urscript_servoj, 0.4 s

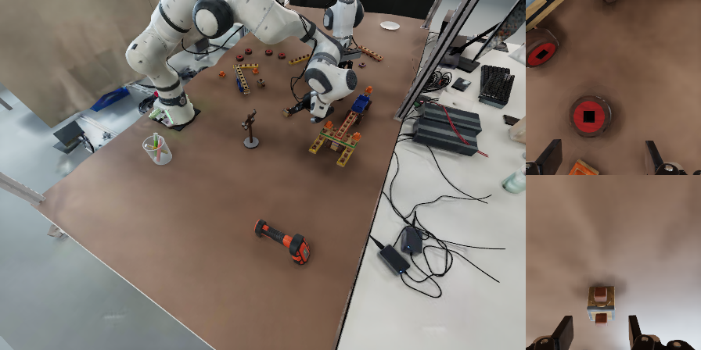R joints 18 50 -2 -77 24 90 27, 517 -261 65, -63 20 -75, -31 -95 1, 53. L joints -28 54 -17 -73 20 137 -2, 629 17 79, 18 -15 -97, -72 -69 -3, 75. Camera 821 -1087 765, -29 48 -83, 87 49 -2
servoj([0.3060, 0.8750, -0.0352, -1.3398, 0.4112, 1.5769, 0.4626]) # right
rq_move(100) # right
servoj([-0.4881, 0.9383, -0.3012, -1.2672, 0.3550, 2.3858, -0.0423]) # left
rq_move(38) # left

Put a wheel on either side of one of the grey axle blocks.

rq_move(99) # right
servoj([-0.4756, 1.0157, -0.3196, -1.1234, 0.3260, 2.2972, 0.0220]) # left
rq_move(39) # left
